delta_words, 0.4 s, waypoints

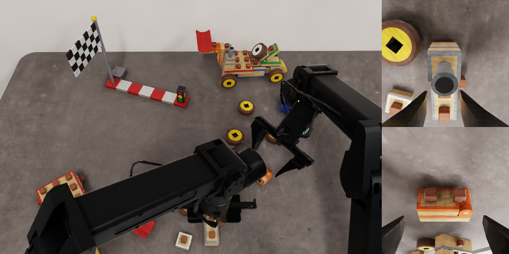R 196 661 362, -39 87 -31, 61 -1 -79, 81. L 50 658 214, 0 100 0, 100 0 1, 32. Camera 714, 0 81 58, 100 0 0

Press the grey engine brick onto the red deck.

R right 0 open 1 L down 12 near 1 tipaway 0 close 1
